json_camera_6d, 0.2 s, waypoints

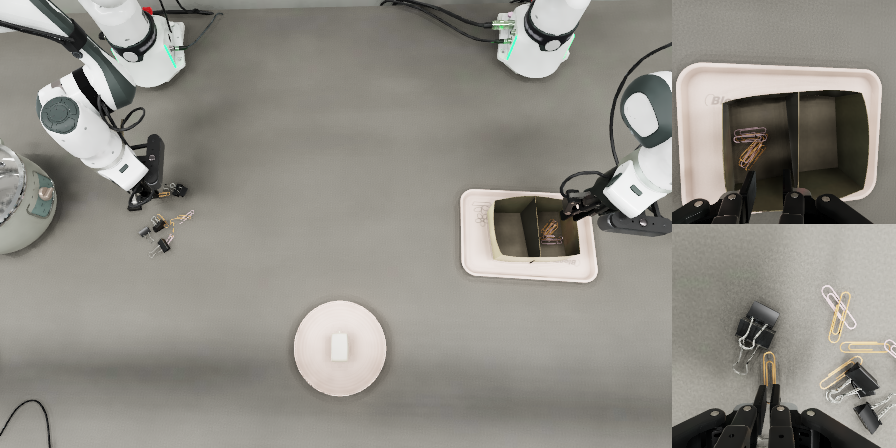R -461 -77 1121, 9 34 94, 9 94 -34, 8. L 496 -20 938, -17 34 92, -98 -9 -15, 27. Camera 1035, -4 -34 -94
{"right": {"position": [-0.461, -0.077, 1.121], "rotation": [0.993, -0.110, -0.051, 0.086, 0.936, -0.342], "gripper": 0.008}, "left": {"position": [0.496, -0.020, 0.938], "rotation": [-0.035, 0.935, -0.352, -0.984, -0.093, -0.150], "gripper": 0.027}}

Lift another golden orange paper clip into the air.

{"right": {"position": [-0.476, -0.093, 1.106], "rotation": [0.994, -0.107, -0.010, 0.097, 0.936, -0.337], "gripper": 0.000}, "left": {"position": [0.498, -0.023, 0.936], "rotation": [-0.028, 0.942, -0.336, -0.987, -0.080, -0.142], "gripper": 0.026}}
